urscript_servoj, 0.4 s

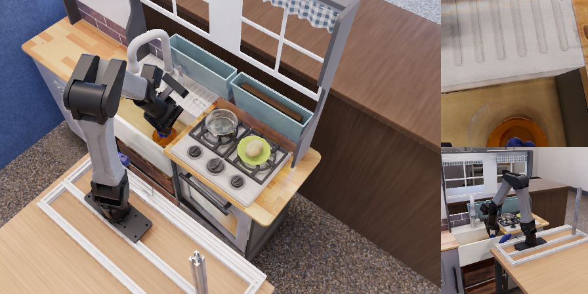R joints 26 104 46 -11 14 32, 294 122 -39, 43 -7 -90, -15 -99 1, 39. Camera -163 -485 982, 43 34 -84, 63 -78 0
servoj([0.4544, 1.8088, 0.8053, -0.1957, 0.2471, 0.5525])
rq_move(121)

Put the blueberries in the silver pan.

servoj([0.3611, 1.5064, 0.9371, -0.5780, 0.2027, 0.4298])
rq_move(133)
